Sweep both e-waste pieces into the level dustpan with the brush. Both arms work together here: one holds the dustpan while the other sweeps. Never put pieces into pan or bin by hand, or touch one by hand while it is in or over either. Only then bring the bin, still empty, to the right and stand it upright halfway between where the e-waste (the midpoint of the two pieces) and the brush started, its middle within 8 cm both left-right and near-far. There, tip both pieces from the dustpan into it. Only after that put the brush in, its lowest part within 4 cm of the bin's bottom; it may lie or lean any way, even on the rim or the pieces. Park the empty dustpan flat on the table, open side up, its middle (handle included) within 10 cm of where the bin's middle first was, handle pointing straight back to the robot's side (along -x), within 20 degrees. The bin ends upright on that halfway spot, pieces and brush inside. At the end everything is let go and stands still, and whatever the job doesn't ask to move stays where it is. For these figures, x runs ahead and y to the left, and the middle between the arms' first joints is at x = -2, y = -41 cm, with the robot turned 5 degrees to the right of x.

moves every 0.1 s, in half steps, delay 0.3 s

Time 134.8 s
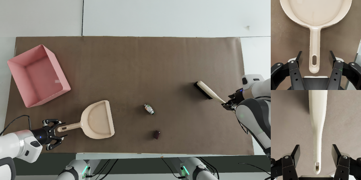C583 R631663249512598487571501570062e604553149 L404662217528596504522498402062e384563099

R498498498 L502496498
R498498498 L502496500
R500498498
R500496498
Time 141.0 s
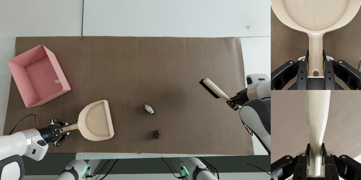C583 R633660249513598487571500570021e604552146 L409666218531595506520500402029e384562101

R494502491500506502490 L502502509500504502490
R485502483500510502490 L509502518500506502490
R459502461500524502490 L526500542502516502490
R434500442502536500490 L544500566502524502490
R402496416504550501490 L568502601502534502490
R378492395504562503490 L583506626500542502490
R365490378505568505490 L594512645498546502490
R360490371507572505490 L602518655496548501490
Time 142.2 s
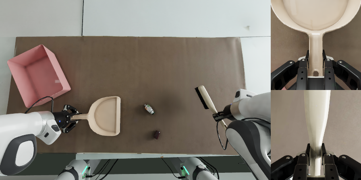C583 R610661228508598481594499535021e602552129 L425662236529596501494502400029e385555126

R365494376507576503490 L609514642496548497490
R367492376507576503490 L612514638496548497490
R364494382507576503490 L611516632496546497490
R363494388509578504490 L608520625496544497490
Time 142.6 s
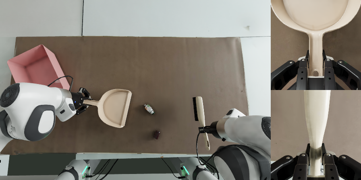C583 R590660210501598480600498499021e600555111 L439663255526596495473502404029e396555150

R357496399509578504490 L598524613497538495490
R355498406509580504490 L588528601495534495490
R348502421507582503490 L570538581495528495490
R344504435507582503490 L557548564497524495490
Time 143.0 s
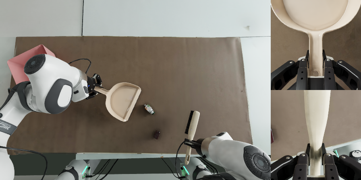C583 R572660194496598481594498467021e600562095 L451662269524597490456501410029e405559167

R344506455505580505490 L540550545497518493490
R344508474507578505490 L529548528497514493490
R357506492505570505490e452506495 L519536516495510493490
R363504504503562507490e444496507 L516526511497508493490
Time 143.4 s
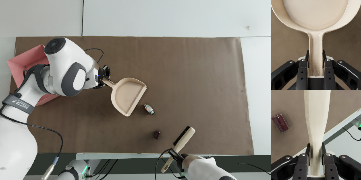C583 R549661180490598485574497433021e602570082 L461664281521597487445500416029e412567179

R380502511500550508490 L514520511498506491490
R395502518498542508490 L515518509498506491490
R415500520496532509490 L515520509497506493490
R428500516494524509490 L513520509497508493490
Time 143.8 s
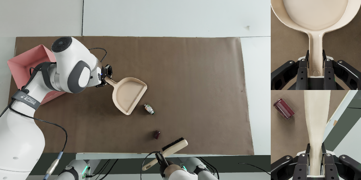C583 R530664175487599494547500412021e599573079 L462667283520597486443500418029e414570182

R442498513492516509490 L513520509497508493490
R453496509494512509490 L513520509497506493490
R458496506494510509490 L513522507497506493490
R462496507496508509490 L513522507497506493490
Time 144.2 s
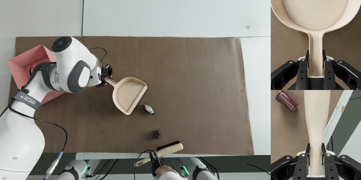C583 R521665177487599498532502405021e594573079 L463667283520597486443500418029e414570182

R462496505496508509490 L513522507497506493490
R464496505496506509490 L513522507497506493490
R464496505496506509490 L513522507497506493490
R464496505496506509490 L511520508497506493490
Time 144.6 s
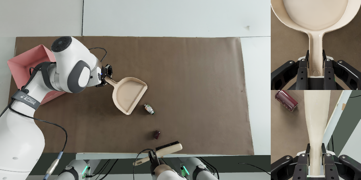C583 R520665177487599498530502405021e593572081 L463667283520597486443500418029e414570183

R464496505496506509490 L506516509497504495490
R464496505496506509490 L502508509
R470496506497506507490 L499502506
R479498504497504504490 L499498504
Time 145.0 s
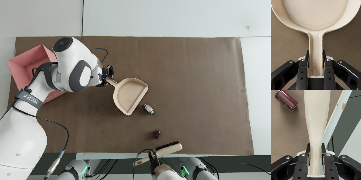C583 R519665177487599498530502405021e592572081 L464669283523596484441501419029e415571184

R487500504
R494500501
R496500501
hold
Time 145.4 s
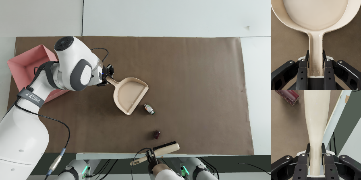C583 R516664178484599497528502404021e591571082 L464670284523596484441501419029e415572185

hold
hold
hold
hold
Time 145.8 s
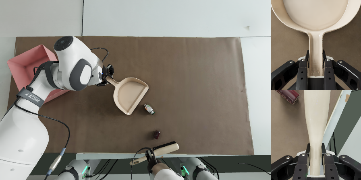C583 R515665178483599496528501404021e591571083 L464669284523596484441501420029e415572185

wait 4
R500510500 L500502500
R500518498 L500506500
R500536498 L500510498
R504550499498500500490 L500514498
R504558511 L500514500
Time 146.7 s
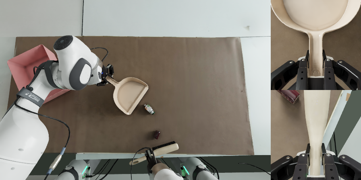C583 R515665178483598497527501404021e591571083 L464670284523596483441501420029e415572185

R504558521 L500516500
R498542540 L500514500
R494528554496496499490 L500514502
R486514562496494501490 L500510502
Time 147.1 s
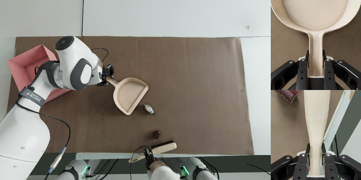C583 R514671178483599497526502403021e588569085 L464671284523596483440500420029e415572186

R481504568496494501490 L500508502
R480502571496492499490 L502504502
R481502574498492498490 L501504504
R483502576499490496490 L501504504
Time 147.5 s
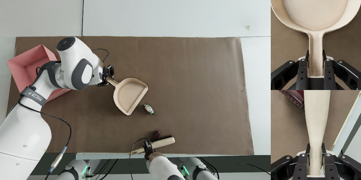C583 R513675186483598497524501403021e582565093 L464672284523596482440499420029e416573186

R483504576499490496490 L501504504
R483504574499490496490 L501504504
R483504574499492496490 L501504504
R483502574498492498490 L502504502
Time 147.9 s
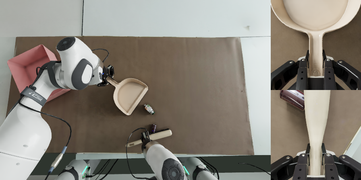C583 R509675197482598497524501403021e577561105 L464673284523596482440499420029e416573186

R483502574498492498490
R486502562498486498490 L500504498
R486502552498478498490 L499504496
R487502536498472498490 L499504496
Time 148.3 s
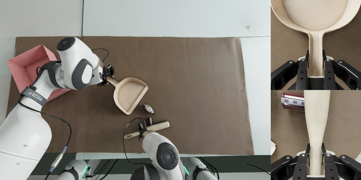C583 R506675209482598497525501403021e574558119 L464673284523596483440500420029e416573186

R491504525498466498490 L499504496
R492504519498462498490 L499504496
R495504515500460498490 L499504496
R495504515500460498490 L499502496
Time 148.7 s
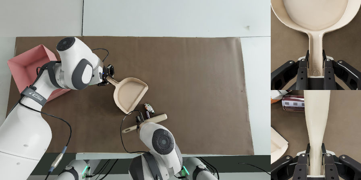C583 R504674217483598495532501405021e575556132 L464673285523596483440500420029e416573186

R497504516500458498490e603500638 L499502496
R493502513498458500490e607506643 L499500496
R484502507493462505490 L499500496
R482510500491462506490 L499500496
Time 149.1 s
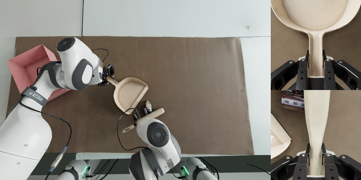C583 R503675220486599493547501412021e580555143 L464673285524596483440501420029e416573186

R486516499492462500490 L499500496
R488514500496462497490 L499500494
R490512500499460496490 L499498494
R489510504499458494490 L499498494
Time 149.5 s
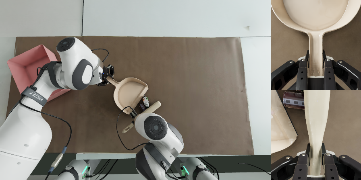C583 R501673224485598491561502421021e592556159 L464673285524596483440501420029e416573186

R490510508502456492490 L501496494
R480508517500464492490 L501496494
R473506521499470494490 L501496494
R464504528499478494490 L501496494
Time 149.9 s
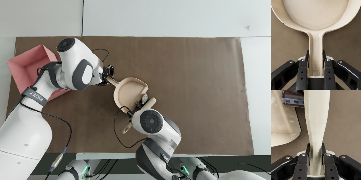C583 R498673225485598488572502431021e595559168 L464673285524596484441501420029e416573186

R459504531499482496490 L501496494
R455506532499486494490 L501496496
R455510532499490494490 L501496496
R465514524500492492490 L501496496
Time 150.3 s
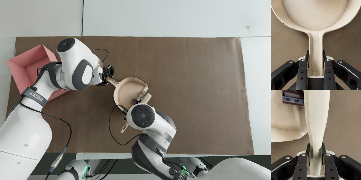C583 R494672229487598487579502438021e595563175 L464673285524596484441501420029e416573186

R474516517500494492490 L500496498
R493508507502494492490
R506498499504494491490
R525476489504492491490
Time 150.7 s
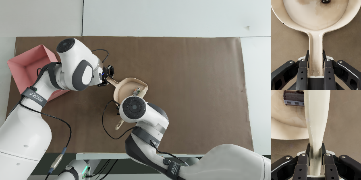C583 R487671233486598486580503440021e593567182 L464673284524596484441501420029e415573186

R537456477504492489490
R563442459504492489490
R588438444504494489490e505418362
R607448433507494487490e484406313
